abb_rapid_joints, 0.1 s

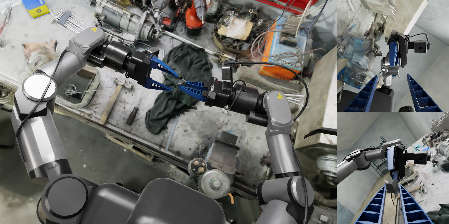R joints -67 -35 48 -55 26 -69 33, 436 86 246, -16 99 2, 79 13 -60, 24. L joints 105 153 93 -61 14 -81 -95, 432 128 250, 0 -100 -9, 50 -8 86, 57. Camera 141 10 996, 25 11 -96, 40 -92 0
T_ROB_R: MoveAbsJ [-67.0,-34.6,47.5,-54.7,25.6,-69.3,32.8], vmax, fine, tool0;
T_ROB_R: g_MoveTo 24.5;
T_ROB_L: MoveAbsJ [105.3,152.7,92.7,-61.0,14.1,-81.0,-95.1], vmax, fine, tool0;
T_ROB_L: g_MoveTo 57.1;

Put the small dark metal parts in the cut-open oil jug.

T_ROB_R: g_MoveTo 0.0;
T_ROB_L: MoveAbsJ [105.0,152.9,92.8,-62.2,14.1,-79.6,-94.8], vmax, fine, tool0;
T_ROB_L: g_MoveTo 57.7;
